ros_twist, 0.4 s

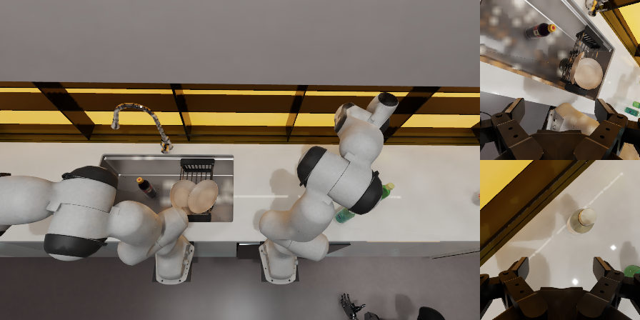R 468 -633 261, 15 -14 -98, -67 -74 1, 80. L 119 637 346, 27 -56 -79, 35 -70 62, 85. Camera -176 -41 1195, 49 -2 -87, 0 -100 2

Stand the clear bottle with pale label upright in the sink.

right_twist: {linear: {x: 0.016, y: -0.157, z: -0.031}, angular: {x: 0.01, y: -0.02, z: -0.06}}
right_gripper: {position: 0.080}
left_twist: {linear: {x: 0.000, y: 0.000, z: 0.000}, angular: {x: 0.00, y: 0.00, z: 0.00}}
left_gripper: {position: 0.085}
